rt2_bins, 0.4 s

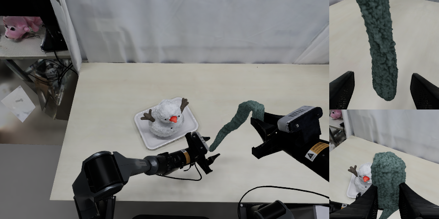R 194 -181 472, 74 45 -49, 52 -85 0, 21. L 232 -128 136, 43 -79 -43, -88 -47 -2, 66. Camera -44 40 958, 47 2 -88, 4 -100 0

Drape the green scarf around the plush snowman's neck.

0 128 128 128 128 128 128 255 130 125 126 129 130 127 195
